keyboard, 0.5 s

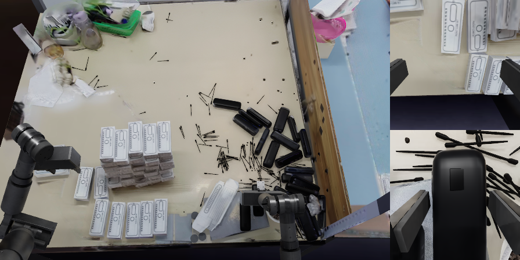R 221 1315 400, 2 92 40, 100 -1 -3, 49. L -457 1123 428, 3 100 3, 100 -3 1, 80. Camera 1354, -1 89 46, 100 1 0

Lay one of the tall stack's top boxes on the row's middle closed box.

R> d1 r25
